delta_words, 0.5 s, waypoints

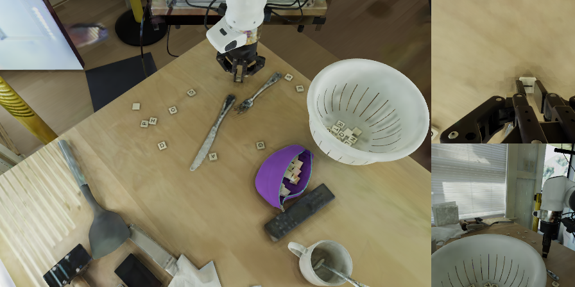R 66 701 558, 0 100 0, 98 0 -20, 17. Camera 721, 0 90 44, 100 0 0

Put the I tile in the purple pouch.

R right 12 up 47 near 36 tipnear 2 ccw 10 tipright 2 close 17
